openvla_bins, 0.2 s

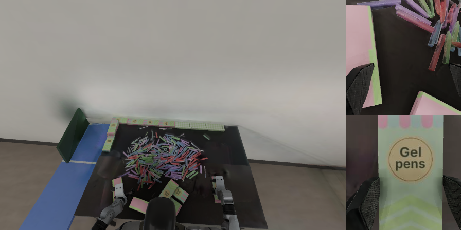R 303 495 974, 16 31 94, 99 -7 -15, 63. L -296 487 954, 2 -2 100, 97 -23 -3, 81. Camera 1113, 3 -69 -73

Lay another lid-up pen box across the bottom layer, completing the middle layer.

109 123 124 116 106 95 149 104 139 127 123 102 128 255
